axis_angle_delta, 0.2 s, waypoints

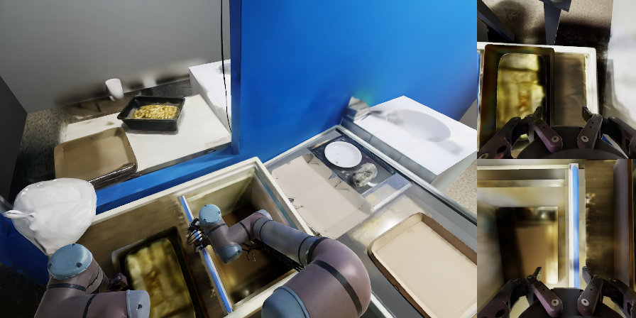R 608 47 279, 15 4 -99, -24 97 0, 88. L 438 408 441, 9 15 -99, -25 96 12, 87. Camera 105 52 1262, 71 -18 -68, -25 -97 0

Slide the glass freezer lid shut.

right position: 0.0 0.3 -1.0
left position: -0.1 0.0 -0.1; rotation: 0.22 0.93 0.30 0.1; gripper: 8.8
